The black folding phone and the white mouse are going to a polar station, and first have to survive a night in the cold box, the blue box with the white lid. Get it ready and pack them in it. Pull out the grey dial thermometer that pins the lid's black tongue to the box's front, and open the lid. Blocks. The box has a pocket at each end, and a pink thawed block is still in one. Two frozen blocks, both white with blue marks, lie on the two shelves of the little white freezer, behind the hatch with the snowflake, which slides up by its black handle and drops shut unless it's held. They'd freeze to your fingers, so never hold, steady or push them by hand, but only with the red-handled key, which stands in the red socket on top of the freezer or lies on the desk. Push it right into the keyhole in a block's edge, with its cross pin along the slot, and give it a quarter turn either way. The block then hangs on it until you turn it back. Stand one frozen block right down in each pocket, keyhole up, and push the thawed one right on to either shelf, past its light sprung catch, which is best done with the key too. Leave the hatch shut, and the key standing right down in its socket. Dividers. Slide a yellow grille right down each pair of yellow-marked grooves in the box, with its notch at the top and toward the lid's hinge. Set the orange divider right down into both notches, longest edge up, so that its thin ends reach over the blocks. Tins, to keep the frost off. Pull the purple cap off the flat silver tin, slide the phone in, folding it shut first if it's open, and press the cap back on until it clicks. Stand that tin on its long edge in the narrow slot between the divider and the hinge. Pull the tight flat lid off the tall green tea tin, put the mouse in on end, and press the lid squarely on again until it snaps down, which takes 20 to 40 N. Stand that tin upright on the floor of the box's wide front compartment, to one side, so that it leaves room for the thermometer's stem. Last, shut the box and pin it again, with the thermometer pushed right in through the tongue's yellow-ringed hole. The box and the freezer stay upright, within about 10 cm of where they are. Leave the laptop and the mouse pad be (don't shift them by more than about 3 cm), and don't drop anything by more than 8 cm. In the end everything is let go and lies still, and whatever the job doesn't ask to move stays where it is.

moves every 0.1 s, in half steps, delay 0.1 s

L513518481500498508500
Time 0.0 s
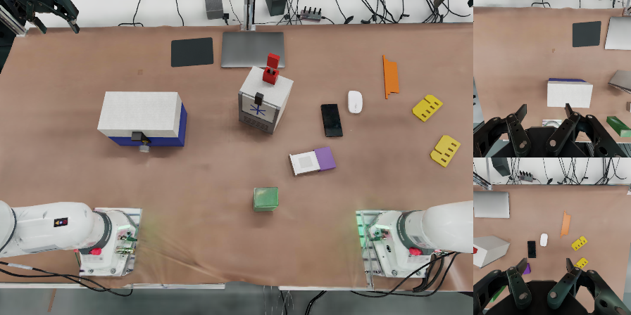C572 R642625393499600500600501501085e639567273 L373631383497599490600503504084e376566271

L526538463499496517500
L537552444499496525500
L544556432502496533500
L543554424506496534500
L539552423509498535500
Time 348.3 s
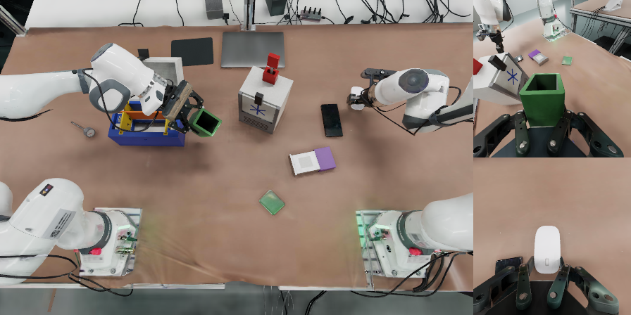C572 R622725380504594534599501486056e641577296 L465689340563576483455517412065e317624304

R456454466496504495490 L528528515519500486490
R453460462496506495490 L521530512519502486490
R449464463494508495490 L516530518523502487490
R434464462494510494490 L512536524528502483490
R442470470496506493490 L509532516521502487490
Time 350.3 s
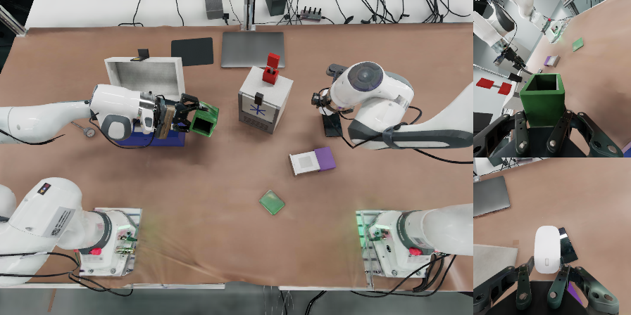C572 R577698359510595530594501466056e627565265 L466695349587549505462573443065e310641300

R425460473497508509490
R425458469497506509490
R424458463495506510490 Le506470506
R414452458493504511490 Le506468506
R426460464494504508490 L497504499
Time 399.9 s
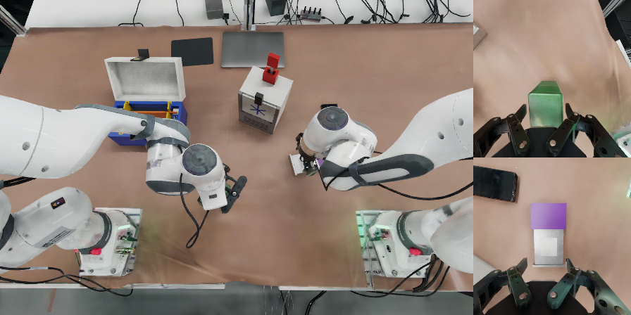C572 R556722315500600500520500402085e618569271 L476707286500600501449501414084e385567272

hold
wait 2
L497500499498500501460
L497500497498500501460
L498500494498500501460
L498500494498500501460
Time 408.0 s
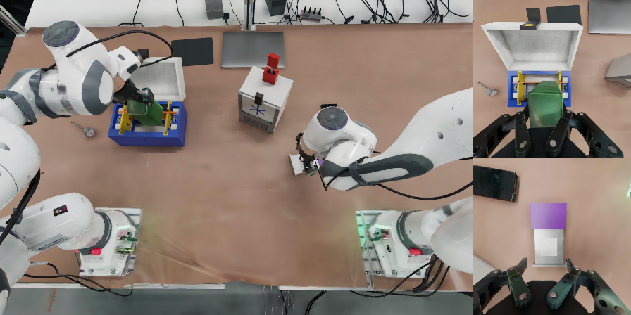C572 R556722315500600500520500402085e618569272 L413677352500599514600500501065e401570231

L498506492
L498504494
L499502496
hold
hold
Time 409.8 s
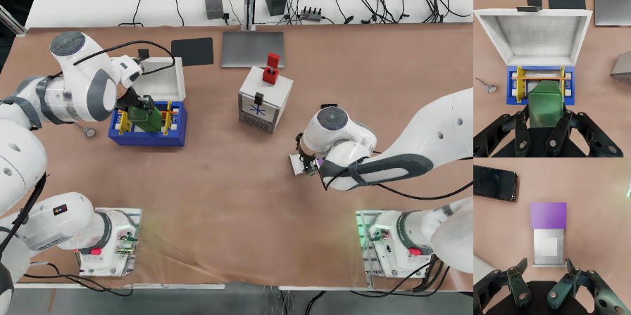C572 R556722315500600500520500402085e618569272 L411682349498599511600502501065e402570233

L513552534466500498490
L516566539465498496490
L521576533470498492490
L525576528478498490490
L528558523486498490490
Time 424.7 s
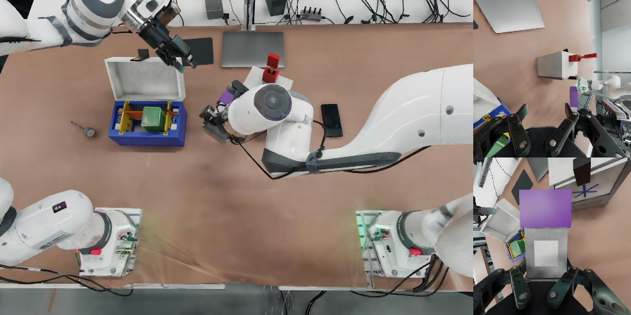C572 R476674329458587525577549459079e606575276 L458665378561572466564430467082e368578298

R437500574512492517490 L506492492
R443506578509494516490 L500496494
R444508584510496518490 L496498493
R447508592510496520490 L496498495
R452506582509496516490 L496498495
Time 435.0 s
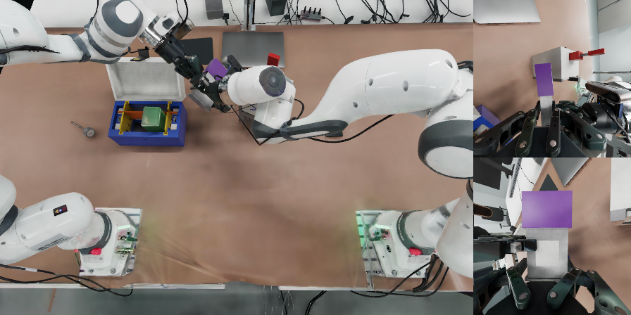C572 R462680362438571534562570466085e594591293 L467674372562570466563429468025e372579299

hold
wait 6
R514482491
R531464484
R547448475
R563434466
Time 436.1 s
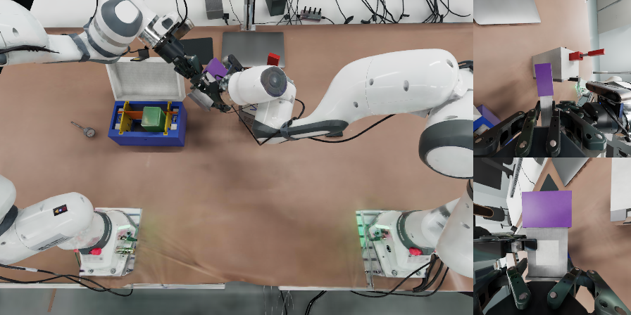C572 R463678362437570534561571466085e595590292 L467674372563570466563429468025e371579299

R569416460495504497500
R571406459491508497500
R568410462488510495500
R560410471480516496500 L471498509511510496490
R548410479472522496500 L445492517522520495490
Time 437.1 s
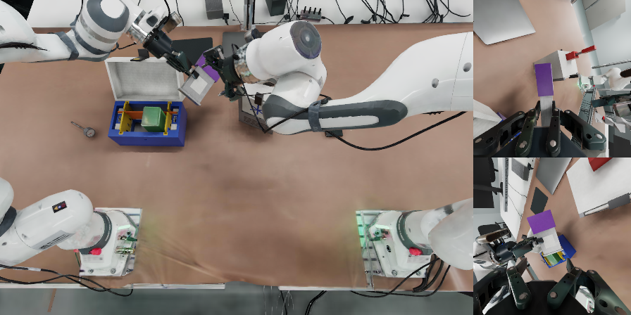C572 R476651358440574530548563438085e611575283 L458672378565570471553431451025e368578297

R528400508463520503500 L426440517537528503490
R531390511459522504500 L427422521543530503490
R533384513458522507500 L430408524547532502490
R532390509457524509500 L441398520547530502490
R531396507454526512500 L454394514547530502490
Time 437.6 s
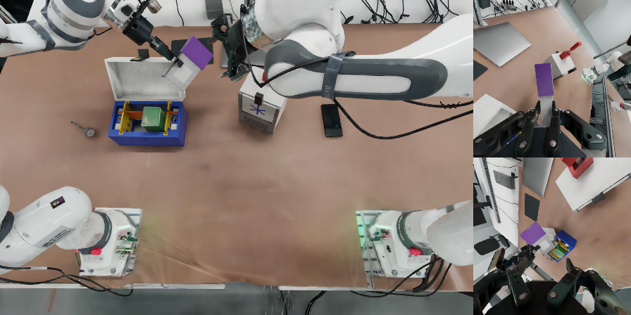C572 R480634363440578521533547418085e615573281 L447661384564574479540445427025e367574290

R530402501454526512500 L475392501547528498490
R529404499452526513500 L489392491546526494490
R528402496452526515500 L507398469548524492490
R528396496452526515500 L517408453548522493490
R527390494453526517500 L531420430547524496490
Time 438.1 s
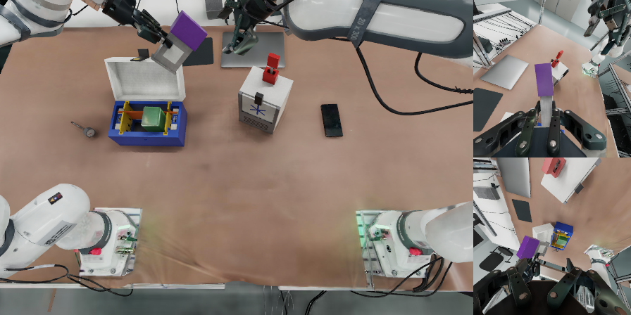C572 R486617367435576510513523404085e617572281 L446642385568572491522467408025e374568278

R527384494453524517500 L539428415548524500490
R509422489466516511500 L532442421539520503490
R492460488476508505500 L518452436531514505490
R478494484486504502500 L508458451523510506490
R470508484488500502500 L505462463517508501490
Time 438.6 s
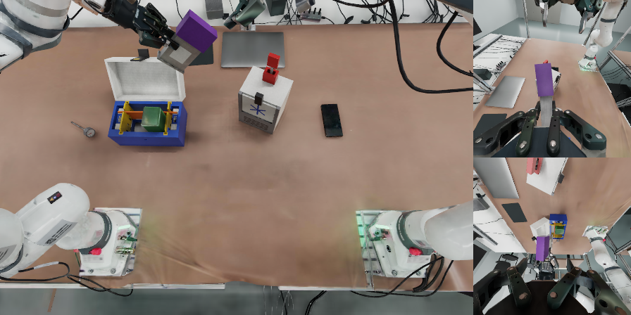C572 R489603369430572503498503400085e619572282 L454632374570571498507490401025e392565259

R467510487490498503500 L504464472513508500490
R469508493492500502500 L503466476510508499490e508500464
R472502496 L505466475510506497490
R472500498 L505464475510506497490
R475498499 L504464474508506498490
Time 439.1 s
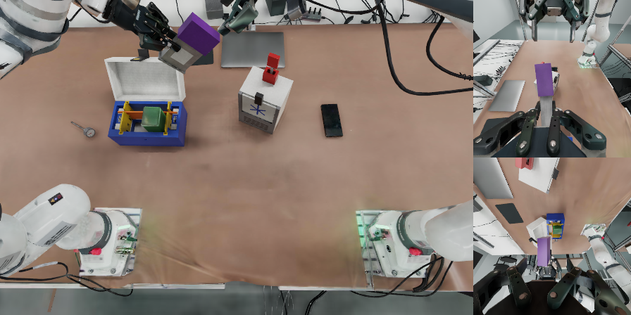C572 R485607367430571501497499400085e617573283 L456629371570571499502496400025e396566254

R477498501 L502466474508506500490
R482496502 L502468479506504500490
R486494502 L498470482
R488492502 L497472484
R490490501 L495472485
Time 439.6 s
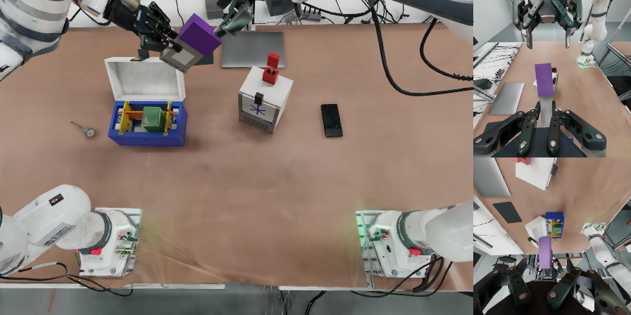C572 R483608367429571500497498400085e616574285 L458628369570571499500498400025e396566252

R492492500 L495474485
R496498501 L495474485
L496476489
R504504499 L496486493
R504502499 L498494494
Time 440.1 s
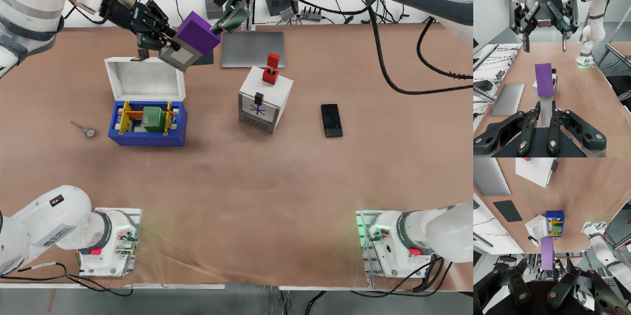C572 R481606367429571500497498400085e616575286 L457625368571571499499500400025e397566251

R504500499 L499502498
L498504501
L499504503
hold
L501500504
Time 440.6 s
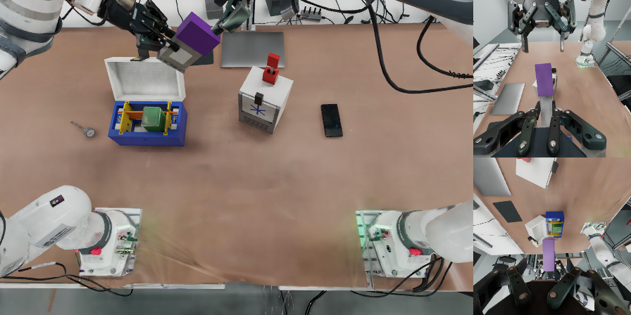C572 R482607367430571500498498400085e615575286 L457625367570571500500500400025e398566249

L501498504
L501498504
L501498504
L501498504
L501498504
R489512497499500503472 L501498504
R478524496499498504472 L501498504
R467534495500498506474 L501498504
R461538497500498506488 L501498504
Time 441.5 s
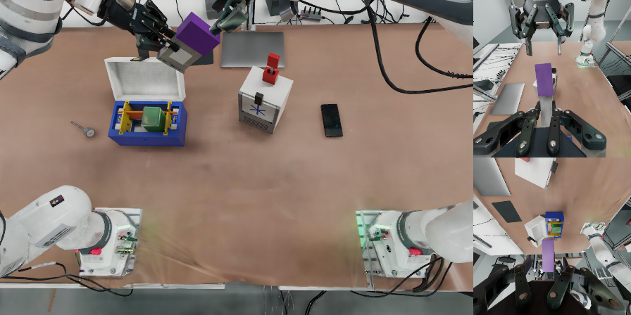C572 R481608367430571499498497400063e615575286 L457625367570571500500500400025e397566249

R468528499 L501498504
R473524500 L501498504
R476518503 L501496504
R476516503 L503496503
R480510504
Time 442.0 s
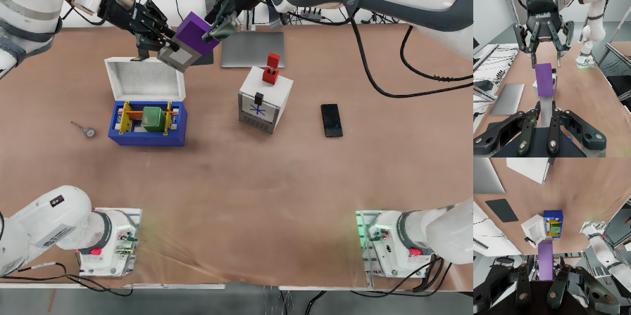C572 R476613366429570498499495400058e613577288 L457625367571571499499500400025e397566249

R480510504
R481510506
R479510507
R479512507
R480508508
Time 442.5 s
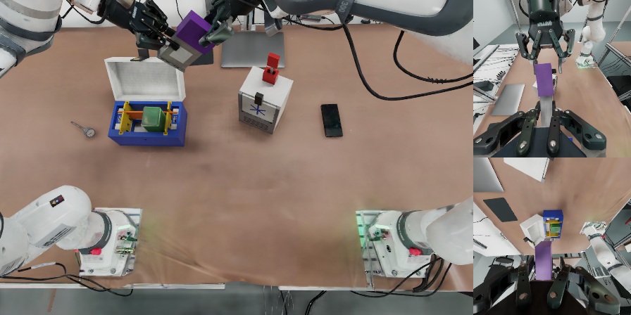C572 R474616365429570498499496400058e612578289 L457624367571571499499500400025e397566250

R484504509
R488500510
R490498509
R492496509
R492496509
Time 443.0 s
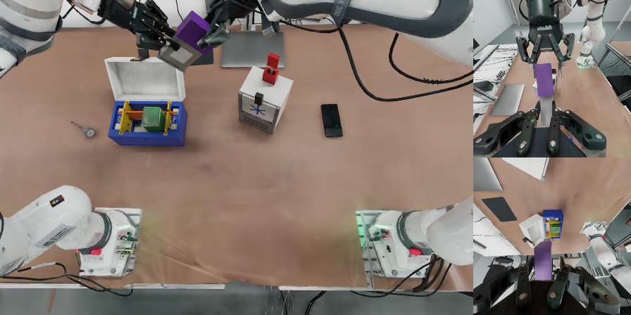C572 R473617365429570498499496400058e611578290 L457625367571571499499500400025e397566250

R492498507
R495500504
R497500503
hold
hold
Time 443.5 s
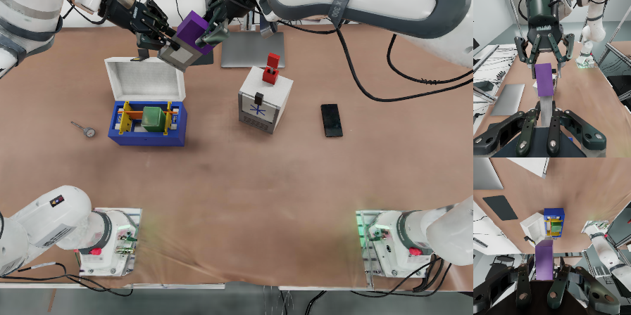C572 R472617366428569499499497400058e611579290 L457625367571571499499500400025e397566250

hold
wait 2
R502500499500500500460
R502500499500500500460
R502500499500500500460
R501500497500500500460
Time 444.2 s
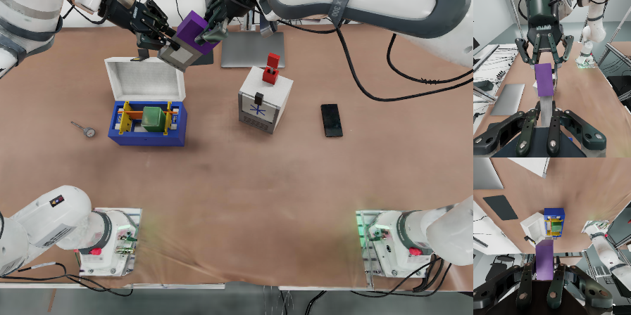C572 R472616367428569499498497400037e611579290 L457625367571571499499500400025e397566250

R501500497500500500469
R499500498500500500469
R499500498500500500469
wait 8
R508494500
R516486499
R523478499
R531472499
R539464498
R547458498 L497504499
R560446498 L495506497
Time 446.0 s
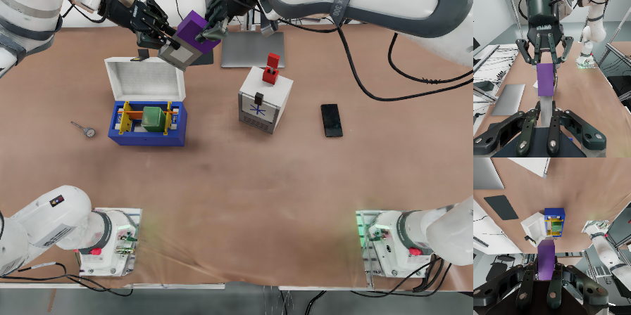C572 R472615367428569499498497400032e611578290 L458624368571571500499500400025e397566250

R572436496 L493508498
R561448494 L497508497
R545466490 L501504496
R529486485 L503500497
R517498482 L503498497
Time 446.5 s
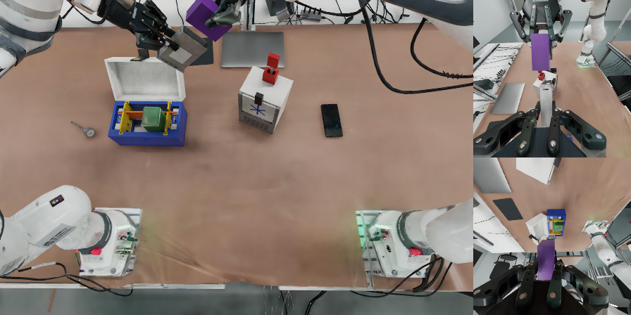C572 R480607369428569501497499400032e615576287 L456625368570571500500500400025e397566250

R516502483 L503496497
R516498483 L503496497
R517496486 L503496497
R516494491 L503496497
R510496493 L504496499
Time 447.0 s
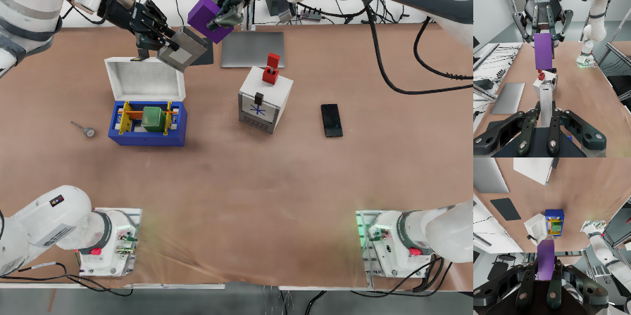C572 R481607367428569499498497400032e615575286 L456625368570571500500499400025e397566250

R503498495 L504496499
L504496499
R496502499 L504496499
R494502502 L502496499
R495500504
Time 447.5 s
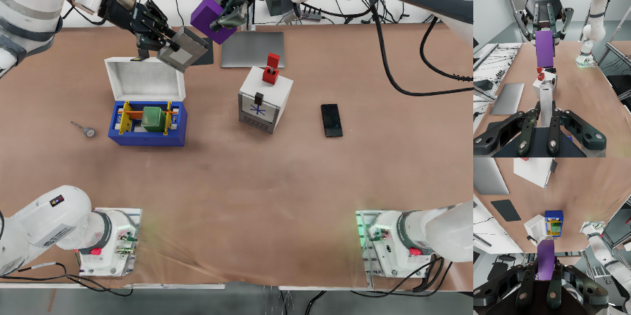C572 R482607366428569499498497400032e616574284 L457625367570571499499500400025e397566250

R495498504
R495498504
R495498504
R495498504
R495498504
R495498504
R495498506
R495498506
R495498506
R495498504
R495500504
R495500504
R497500503
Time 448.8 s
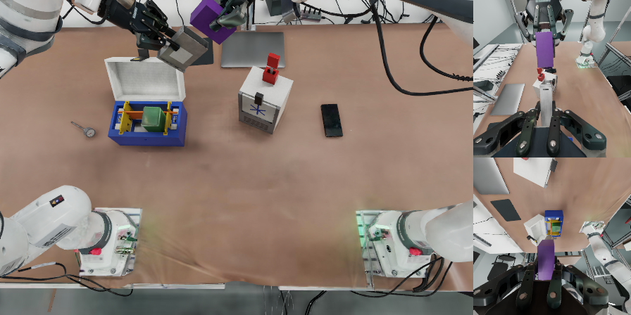C572 R482607366428569499498497400032e616574285 L457625367571571499499500400025e397566250

hold
hold
hold
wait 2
R521512481506498492490
R544522461512496486490
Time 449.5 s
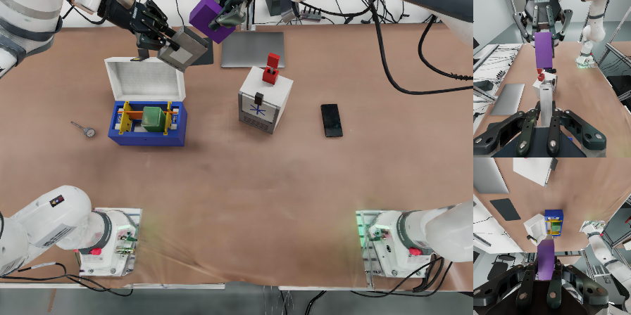C572 R482607367427569499499497400032e616574285 L457625367571571499499500400025e397566250

R566534444516494478490
R569532447516496478490
R581544444515494474490
R585558444516492472490
R589576441518488469490
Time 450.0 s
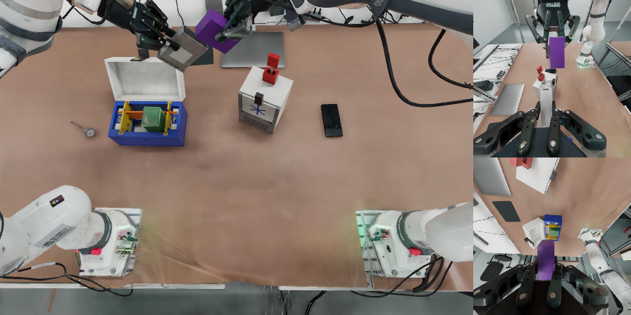C572 R486611360432573499505504400032e618571279 L457625367571571499499500400025e397566250

R580566454515492472490
R578572455514490471490
R577578457514488471490
R578588455515484468490
R570572464512488471490
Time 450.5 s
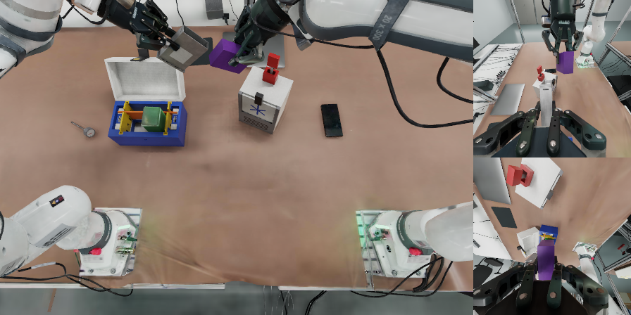C572 R493622352441581498516509402031e620568272 L457625367570571499499500400025e397566249

R568574462512488471490
R565576461512488471490
R569586458511484469490
R562570464511488474490
R562572464511488474490
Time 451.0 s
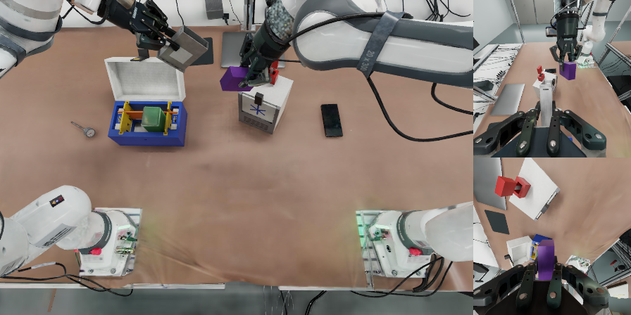C572 R498636345452587496527510404031e621568270 L457625367570571499499500400025e397566249

R562576464510488472490
R563584460511486469490
R557568468511488474490
R557572468509488476490
R556576470509488476490
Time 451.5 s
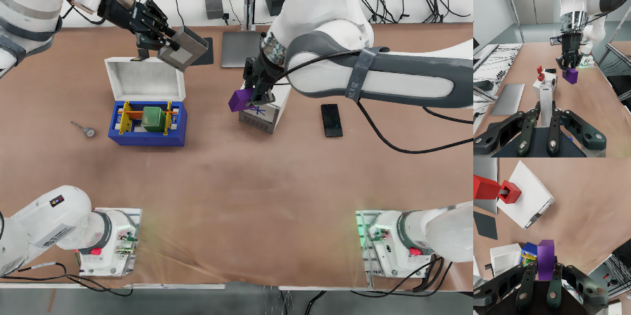C572 R503650339463593494537509408031e620568269 L457625367570571499499500400025e397566249

R558586470511486474490
R551572476510490478490
R547574477509490481490
R546580479509488481490
R549592476510486478490
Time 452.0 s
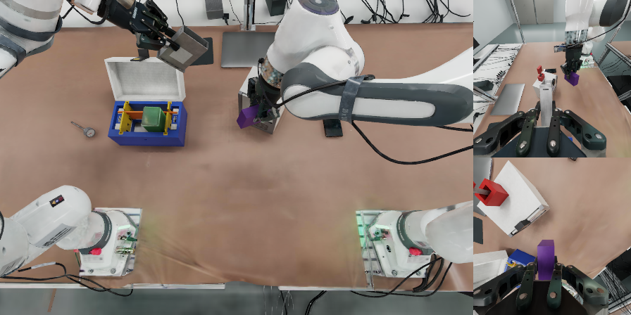C572 R508661333473596493545506411031e620568269 L457625367570571499499500400025e397566249

R541578483509488482490
R540580481507488483490
R542584481507488483490
R546592479507488483490
R541576483508490485490
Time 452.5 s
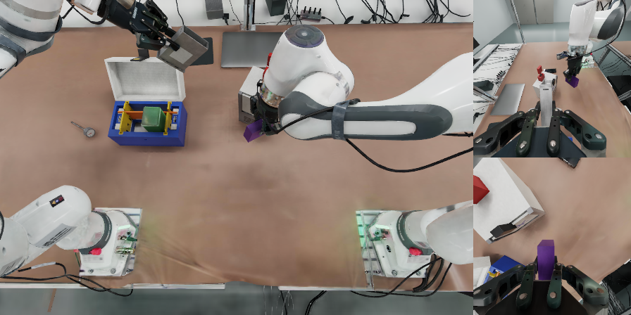C572 R513676328482598493553504415031e618568271 L457625367570571499499500400025e397566249

R543580483508490485490
R545582482508488485490
R548590481510488484490
R543576484509490487490
R545578484509490487490
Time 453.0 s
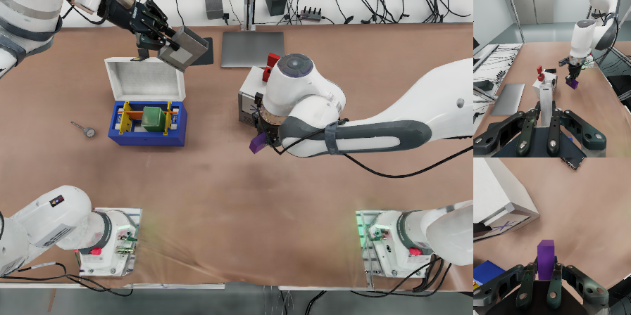C572 R517690323489599494561502421031e616570274 L457625367570571499499500400025e397566249

R548582485509490487490
R553590483510490484490
R548576487509494487490
R546578486507494489490
R545580488509494489490
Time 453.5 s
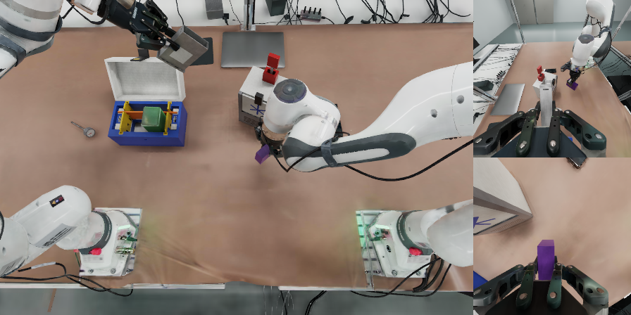C572 R522704319495600495568500426031e614572278 L457625367570571499499500400025e397566249

R546582488509494489490
R543570489507496489490
R534564494506498492490
R530554501506502494490
R526548504506502494490
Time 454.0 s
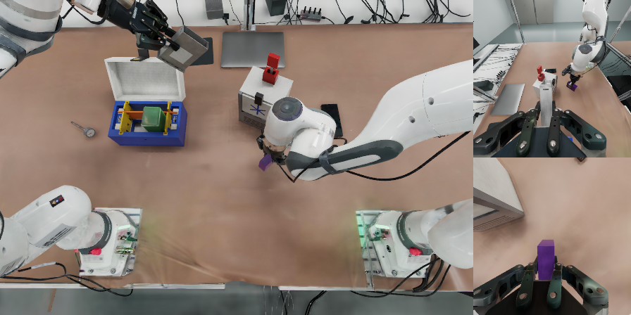C572 R525716316498600497571499430031e611575283 L457625367570571499499500400025e397566249

R526544504506502494490
R524538503507502496490
R522532504507504496490
R522528504507504496490
R523526506506504494490
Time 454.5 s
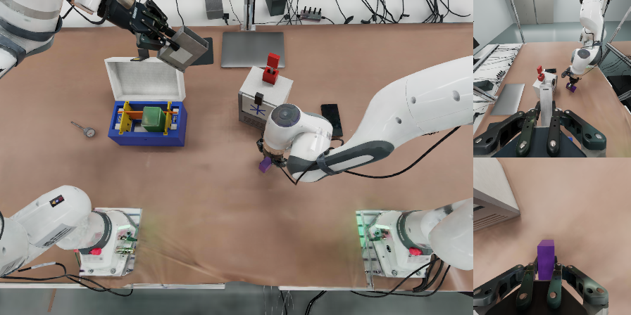C572 R526723316498600497572499430031e608578287 L457625367570571499499500400025e397566249

R523526506505504496490
R521524506505504496490
R521518506505502496490
R521514506507502496490
R521508506507502496490
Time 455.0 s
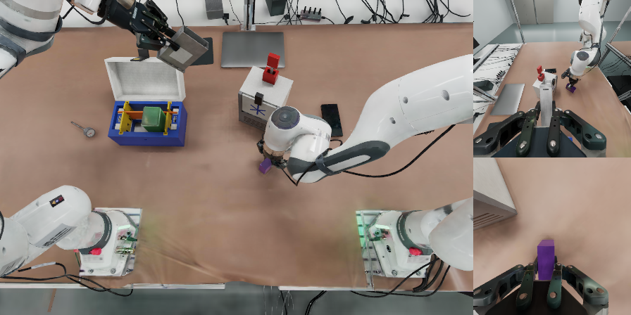C572 R526726316498600497571499430031e607579288 L457625367570571499499500400025e397566249

R521506506507504496490
R521506506506504494490
R521506506506504494490
R518504503505502496490
R515502500
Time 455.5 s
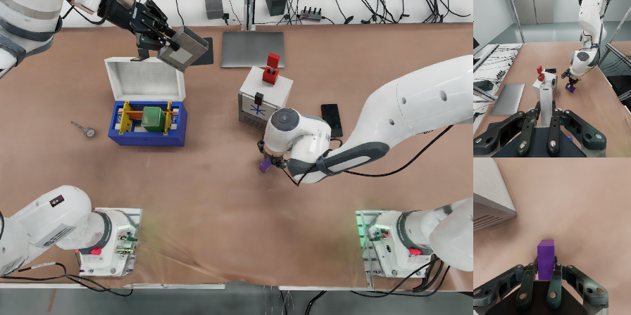C572 R527727317499600499571500429031e607579288 L457625367570571499499500400025e397566249

R512500498
R508498500
R506496500
R508496500
R506496500
R506496500
R506496500
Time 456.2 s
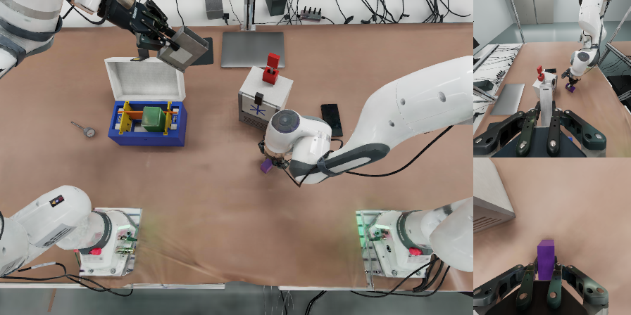C572 R528727317500600499571500429031e606579288 L457625367570571499499500400025e397566249

R506496500
R504496501
hold
hold
R498498501
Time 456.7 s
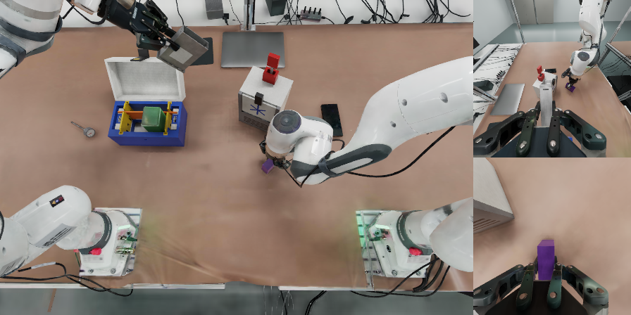C572 R529727316500600500571500429031e607579287 L457625367570571499499500400025e397566249

R496498501
R496498501
R496498501
R496498501
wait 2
R498500501500500500524
R498500501500500500524
R498500501500500500524
R498500501500500500516
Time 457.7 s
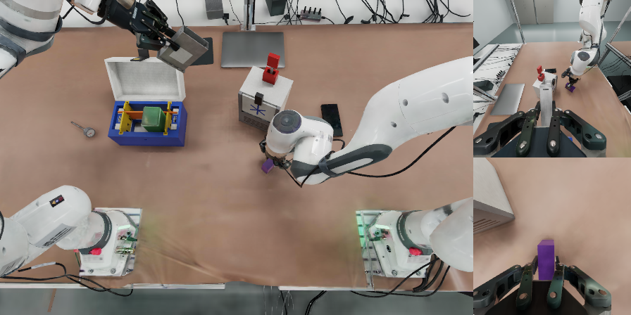C572 R529727317500600500571500429045e607579287 L457625367570571499499500400025e397566249

R498500501499500498505
hold
hold
hold
hold
